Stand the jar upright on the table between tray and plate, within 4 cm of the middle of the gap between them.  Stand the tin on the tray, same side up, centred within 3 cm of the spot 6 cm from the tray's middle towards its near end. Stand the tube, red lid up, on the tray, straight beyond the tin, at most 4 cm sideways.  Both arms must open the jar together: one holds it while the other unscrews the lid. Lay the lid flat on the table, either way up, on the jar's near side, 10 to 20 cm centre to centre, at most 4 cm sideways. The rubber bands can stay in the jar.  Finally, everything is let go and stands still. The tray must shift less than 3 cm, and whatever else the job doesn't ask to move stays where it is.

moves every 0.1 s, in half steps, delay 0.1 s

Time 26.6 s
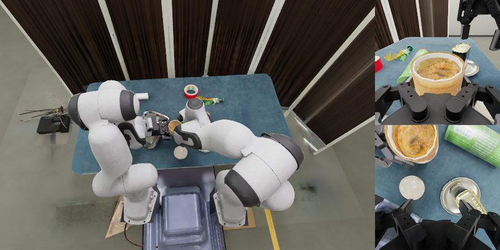C561 R514755374500600502580499560085e552623287 L491766392594529519519502402081e434635343

R544498503498462500500 L532592502494526506490
R546500503498458500500 L518582505496516504490
R550500507498454498500 L510566507498508504490
R553500510498450498500 L504548506500504506490
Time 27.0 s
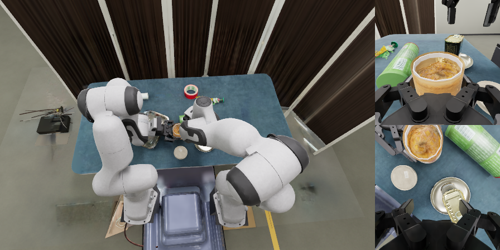C561 R521755376499600501566500575085e554622287 L496776391596529506506500400081e434642353

R553500512500454498500 L502534506500504506490
R545502509500460498500 L500524506500504506490
R530502504500472498500 L500518506500502506490
R522502501500476498500 L500516504500502506490
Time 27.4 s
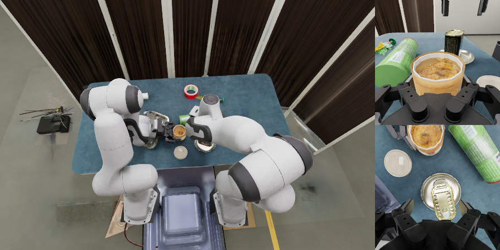C561 R529755378499600500550500587085e556622287 L496779391596528505506500400081e434646357

R518502501500478498500 L500514504500502506490
R520502501500478498500 L500514504500502506490
R520504503500480500500 L500514504500502506490
R522504503500480500500 L500514504500502506490
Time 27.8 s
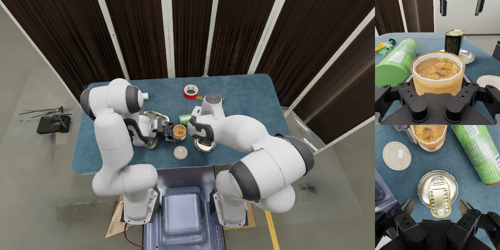C561 R532755379499600500541500591085e556622288 L496780391596529505506500400081e434646357

R522504503500480500500 L500514502500502506490
R518504503500482498500 L500510502
R512504501500486498500 L500506500
R506506498500490498500
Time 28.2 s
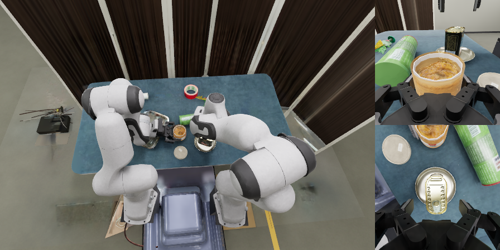C561 R535755380499600500535500594085e557622288 L496781392595531504504501400081e435647357

R502506498500494500500
R502506498
R502506498
R500504498
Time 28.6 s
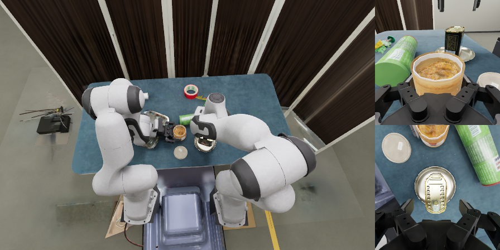C561 R535755380499600500534500594085e557622288 L496781392595531504504501400081e435647357

R500504498
R498504498
hold
hold
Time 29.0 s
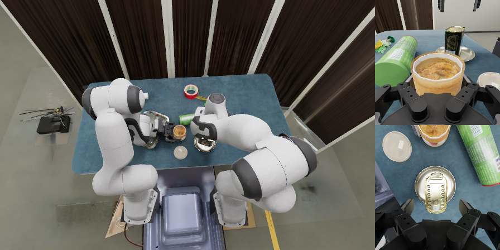C561 R535755380499600501532500595085e558622288 L496781392595531504504501400081e435647357

hold
hold
hold
R498528506 L498502500498500500514
R497556508498504500500
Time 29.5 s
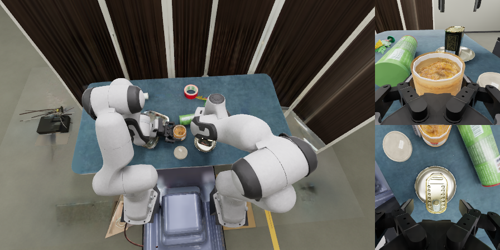C561 R535755380499600501532499595085e558622289 L496781392595531504504501400081e435647357

R498576506
R496590502496506500500
R496584500496506500500 L494498500
R496572502496506500500 L488494499
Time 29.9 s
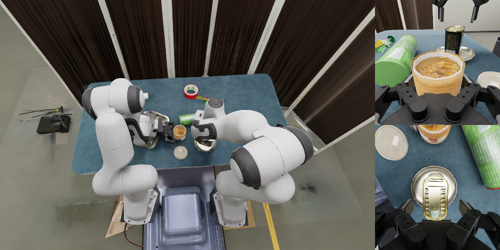C561 R536765380500600502531498595085e558622299 L496781392595531504504500400085e435647358

R498554500496506500500 L478490499
R498542500498506500500 L472486498
R498524502498506500500 L460478497
R498514504500508500500 L452470497
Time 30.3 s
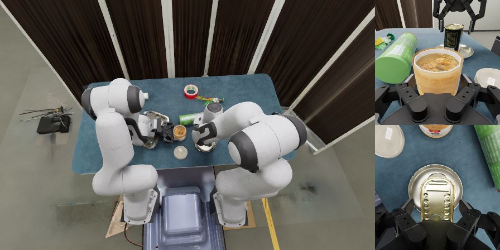C561 R536772379500600500531500595085e558622308 L493782391594533503504500400085e434647357

R498506504500508500500 L434458496
R498502506500506500500 L418448496
R498502504500506500500 L414442496
R498502504 L432444497502496496500
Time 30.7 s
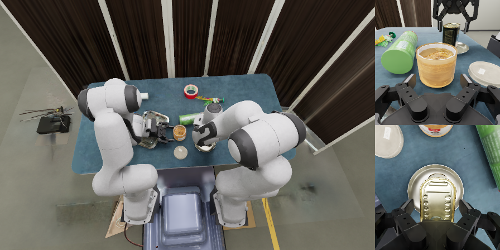C561 R536773379500600500531500595085e558623309 L482781390595533502503499400085e431646356

R498502504 L444446496
R498502504 L458450491
R498502504 L465452488
R498502504 L469454488
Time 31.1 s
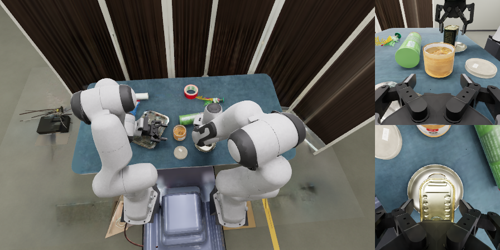C561 R536773379500600501534499594085e558623309 L473778391594533503503499400085e428644353

R498502504 L473456488
R498500504 L477458488
R498500504 L481458489
L483460489
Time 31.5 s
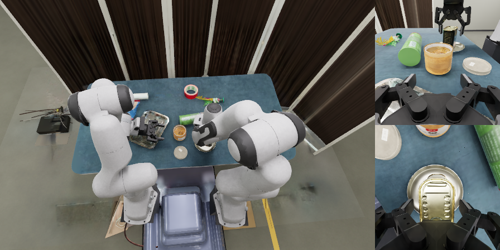C561 R535773379500600501534499594085e558623310 L469777391594533503503499400085e426643352

L483460491
L485460491
R502500498498500500460 L489462491
R502500498500500500460 L495464492
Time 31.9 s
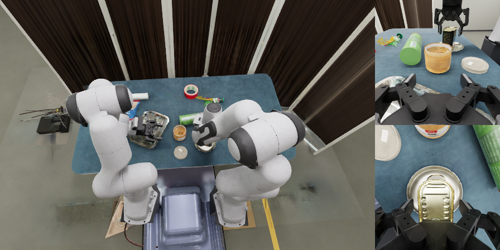C561 R535773380500600501534500594082e558623310 L467776390594533503503499400085e426642351

R502500498500500500460 L499466492
R502500498500500500460 L501466492
R502500498500500500460 L501468492
R502500498500500500460 L501470492
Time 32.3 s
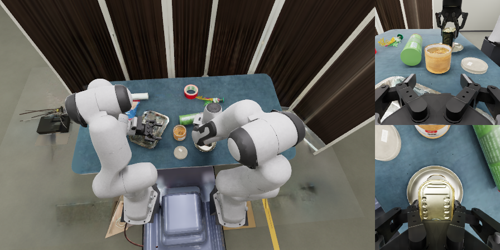C561 R535773380500600501534500594050e558623310 L466774390595532503503499400085e425642351

R502500498500500500460 L501478492
R502500498500500500460 L503486492
L504496496
L504502498
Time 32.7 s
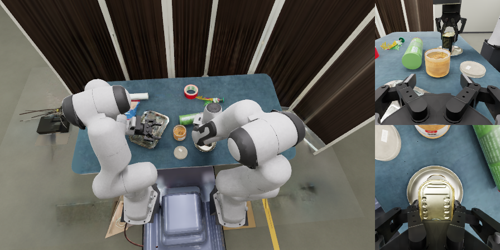C561 R535773380500600501534500594050e558623310 L466770389595531504505500400085e425639348

L504506502
L502508504
L500508504
L498510504
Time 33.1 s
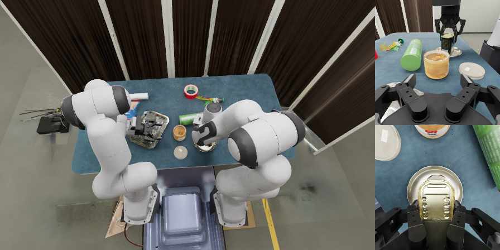C561 R535773380500600501534500594050e558623310 L467770389595531504504500400085e425639347

L498510504
L498510504
L498510504
L498508504
L500508504
L500506504
L500506504
L500504504
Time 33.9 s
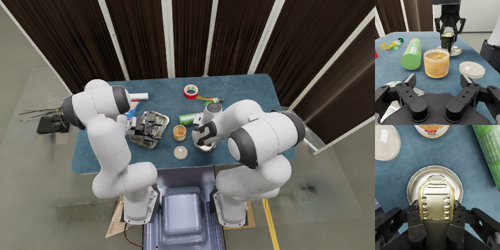C561 R535773380500600501534500594050e558623310 L466771389595531504504500400085e425639347

L500502504
hold
hold
hold
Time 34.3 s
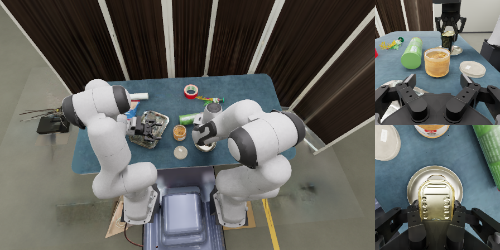C561 R535773380500600501534500594050e558623310 L466771389595531504504500400085e425640348

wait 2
R500470498 L474488498
R500440498 L448478495
R500410498 L422468493
R496410504 L430466491
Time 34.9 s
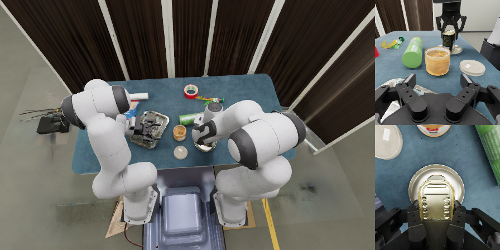C561 R536772378499600497534503594050e558622306 L462771389595532504504500400085e424640348

R487392511506500498490 L424460491
R479384513506500500490 L425454489
R473376512 L417448488
R475396516506500502490 L437452490
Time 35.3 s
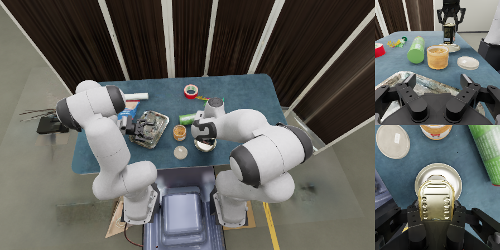C561 R536760378500600497534502594050e558622294 L450768389595531504505500400085e420640346

R455404517506500502490 L432450491
R437412518506500502490 L429448487
R421414517 L419446487
R402426519 L411444486
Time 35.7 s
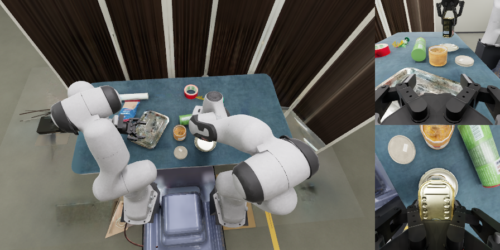C561 R531750379500600498532501595050e558622286 L440764388595531504505500400085e417639343

R390440519 L407442486
R383454518 L409444486
R407468514 L435454488
R405478516 L437454488
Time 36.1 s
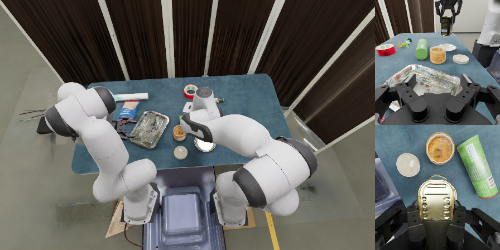C561 R520745380500600501532499595050e558622285 L427760387595531505505500400085e414639341

R400486519 L435454488
R388488523 L425450485
R402488523 L439458488
R398488525 L433460487
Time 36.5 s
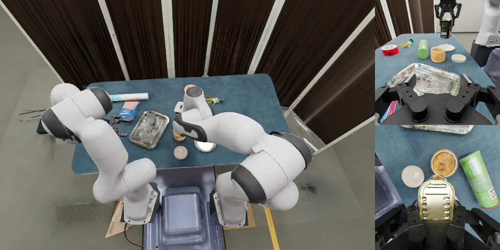C561 R509745380500600500532500595050e556622289 L418755386595531505505501400085e411639339

R398488527 L429460485
R388486529 L419460485
R404486526 L435468488
R400486525 L457480489
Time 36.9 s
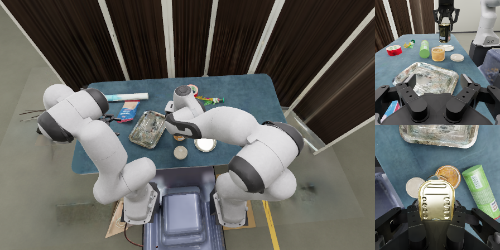C561 R497745381500600500533500595050e554622296 L407750385595532506506501400085e409639338

R396486527 L483492491
R386486526 L499496492
R402486523 L503496492
R396486523 L500496494
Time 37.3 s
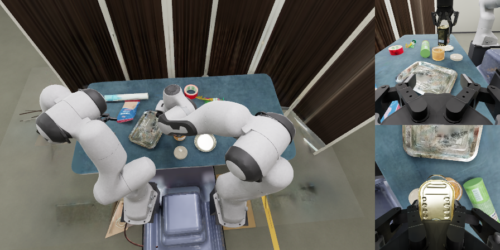C561 R486746383500600500532500595050e552623305 L404749385595531506506501400085e407639338

R394486523 L498496498
R386484524
R402482521
R398482521
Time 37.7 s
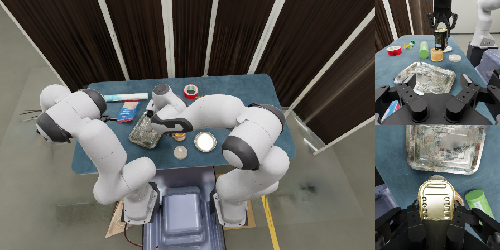C561 R475746384500600500532500595050e550625313 L403748384595531504504500400085e407640338

R394482523
R384480524
R402480521
R398486523
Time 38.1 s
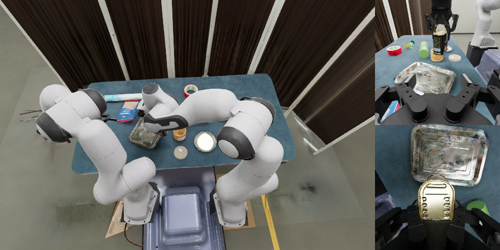C561 R461747385500600500532500595050e546629323 L403748384595531504504500400085e407640338

R396492525
R388496529
R406492526
R412512526
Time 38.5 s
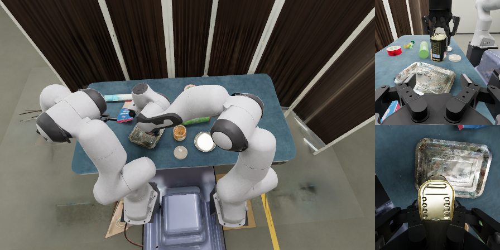C561 R452749385500600499532501595050e542633330 L403748384595531504504500400085e407640338

R420528529
R420544529504506500490
R432558525504506500490
R442562524504506502490
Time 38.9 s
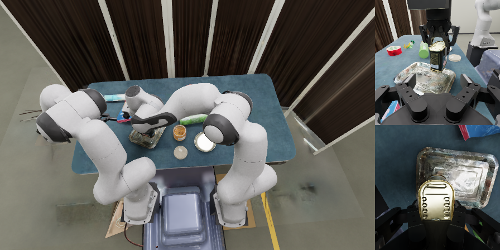C561 R444756386501600499531501595050e537639337 L403748384595531504504500400085e407640338

R452554525504506504490
R460542525504506504490
R464520526506506504490
R468506524508506505490
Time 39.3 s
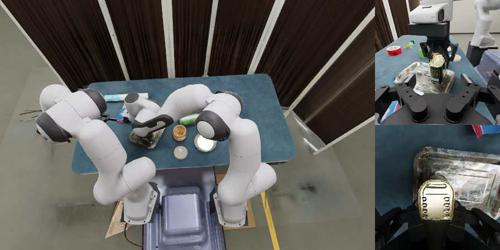C561 R441769386502600497531503595050e532645343 L403748384595531504504500400085e407640338

R468498522508506505490
R471490520508506505490
R471490520508506505490
R473492520508508505490
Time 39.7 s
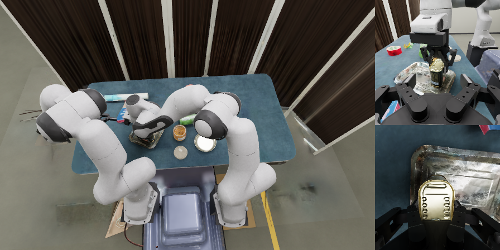C561 R441773386502600497531502595050e531648344 L403748384595531504504500400085e407640338

R473490520508508505490
R473492518508506505490
R475496518506506504490
R475500516506506504490
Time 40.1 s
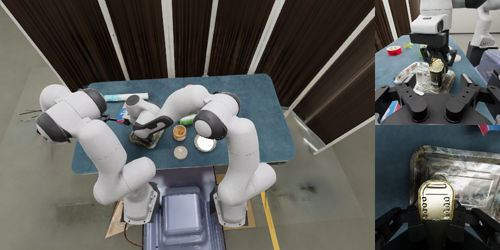C561 R441773386501600498531502595050e531648344 L403748384595531504504500400085e407640338

R477502516506506504490
R477504516506506504490
R477506516506506504490
R477506514506506504490
R479506515506506504490
R479506515504506504490
R479506515504506504490
R479504515504506504490
R479504515504506504490
R479504515504506504490
R479504515504506502490
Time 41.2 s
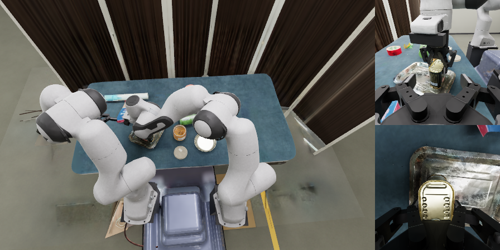C561 R440773387501600499531501595050e531648344 L403748384595531504504500400085e407640338

R481504513504506502490
R481504511
R483504511
R483504511
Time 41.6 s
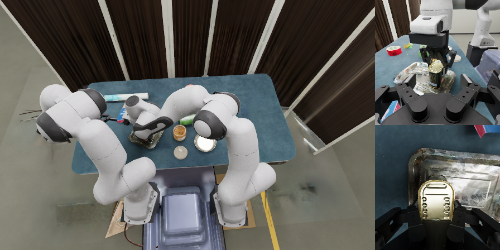C561 R440773387501600499533500595050e530648345 L403748384595531504504500400085e407640338

R483504511502502502534
R483504511502502502534
R483504511502502502534
R483502509502502502526
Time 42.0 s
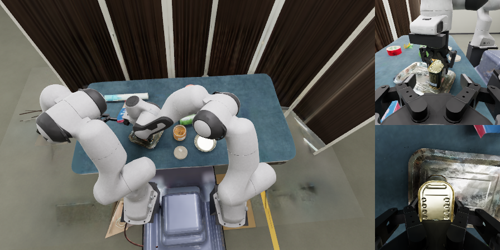C561 R440774387500600500533500594070e530649345 L403748384595531504504500400085e407640338

R487494507500502502515
R492488503
R496486502
R500488498
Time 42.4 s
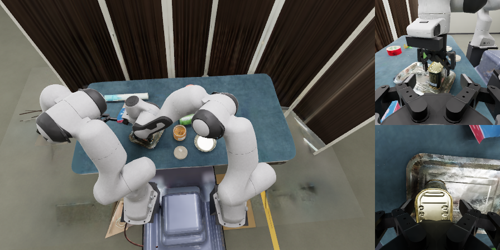C561 R438775389499600500534500594085e529650346 L403748384595531504504500400085e407640338

R504492494
R507494492
R509496493
R508496495
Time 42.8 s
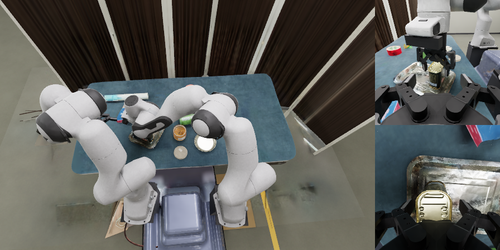C561 R437774389499600500533500594085e529650346 L403748384595531504504500400085e407640338

R506496496
R506470498
R506444498
R510400501500498502500
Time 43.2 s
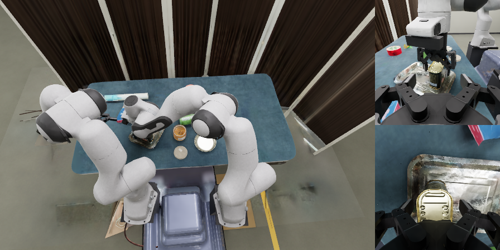C561 R437773388500600500533500594085e530648345 L403748384595531504504500400085e407640338

R514366501500496504500
R547362513502488506500
R581372523503482510500
R606420529503480510500
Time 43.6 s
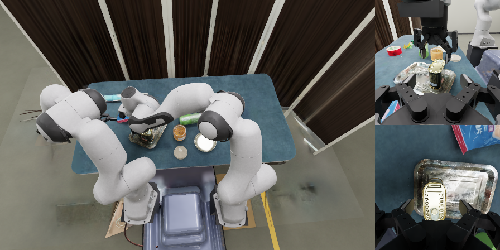C561 R438756390498600501532500595085e535642340 L404748384595531504504500400085e407640338

R622462528501480508500
R619492526501480510500
R583506514501486510500
R577508513501486510500
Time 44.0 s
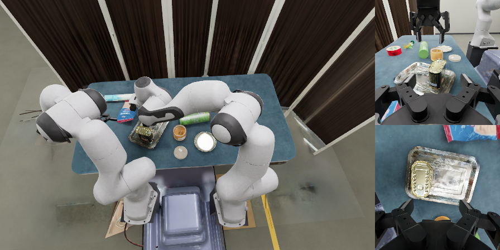C561 R455748396494600501523500597085e545634333 L404748384595531504504500400085e407640338

R577506513501484510500
R585502518503482512500
R571500517503486510500
R579498519505488510500
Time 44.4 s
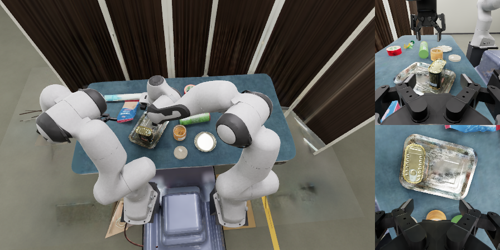C561 R465749400490600500517501599085e550631331 L404748384595531504504500400085e407640338

R581498519503486510500
R589498524503484510500
R573498519505486508500
R577500521505488508500
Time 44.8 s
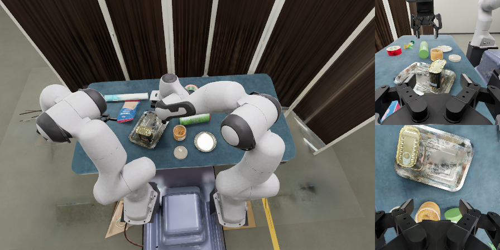C561 R475749403487599500512502599085e553629328 L404748384595531504504500400085e407640338

R579500521505486510500
R589500524505484510500
R573500521505488508500
R577500523505488508500
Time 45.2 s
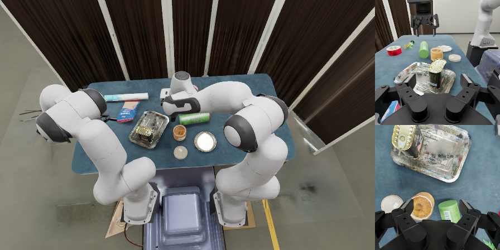C561 R486749406483599499506502600085e556628325 L403748384595531504504500400085e407640338

R577500523505486508500
R586500526505484510500
R573500521505488508500
R579500523505488508500
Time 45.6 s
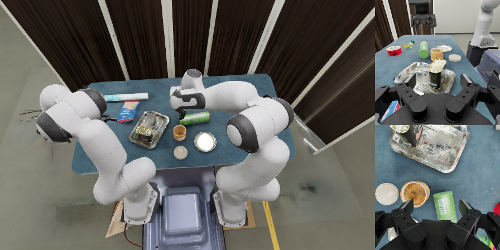C561 R496750410480598498500503600085e558627324 L403748384595531504504500400085e407640338

R583500524505486508500
R592500526505484508500
R577500519504488506500
R579504519504488506500
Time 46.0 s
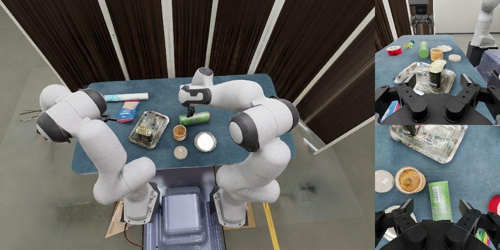C561 R509750415476597497494501600085e561627324 L403748384595531504504500400085e407640338

R579506519501488508500
R581508521501486508500
R573508521501488508500
R555520518501490508500
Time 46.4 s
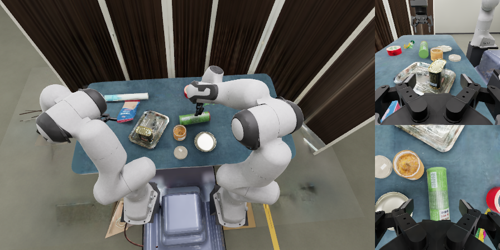C561 R520751418474596496489501599085e564627325 L403748384595531504504500400085e407640338

R535530514501490508500
R521538513499490508500
R515542511499492508500
R515540515501494508500
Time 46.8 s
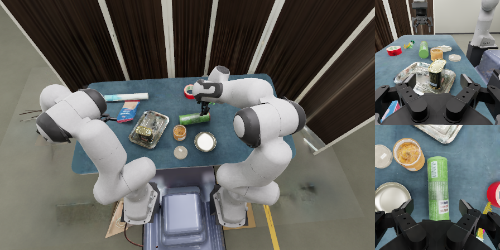C561 R524754418473596494485502599085e566627326 L403748384595531504504500400085e407640338

R517534519501494508500
R517532521504494506500
R517528521504494506500
R514528523504494506500
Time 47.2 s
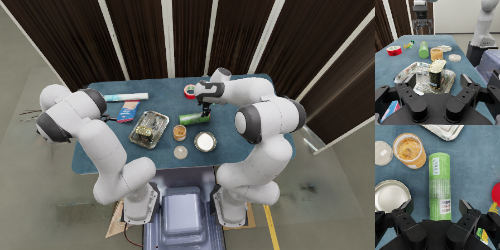C561 R526757418472596493484502599085e567629329 L403748384595531504504500400085e407640338

R512526523504494506500
R510522523504496504500
R508518523504496504500
R507514520506496504500
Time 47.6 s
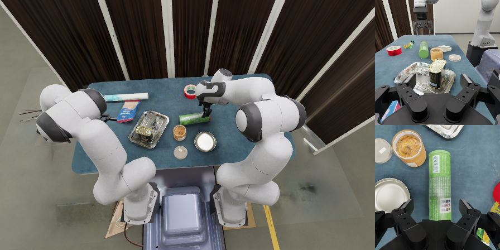C561 R527759418471595493483502599085e568629330 L403748384595531504504500400085e407640338

R507512520506496504500
R507512518506496504500
R507512518504496504500
R507512515
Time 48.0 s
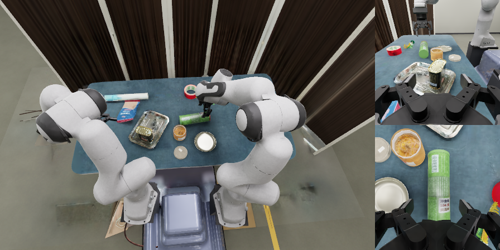C561 R527759419470595494482501598085e569630331 L403748384595531504504500400085e407640338

R503510512
R501506508
R498502504
hold
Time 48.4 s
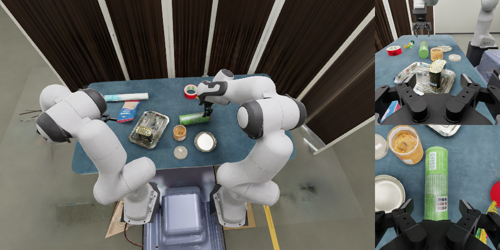C561 R528761421468595494481500598085e570631333 L403748384595531504504500400085e407640338

R498496498
R498496496
R498496496
R498496496
R498496496
R498496496
R498496496
R500496496
R500496496
R502496496
R502496496
R502496496
R502498496
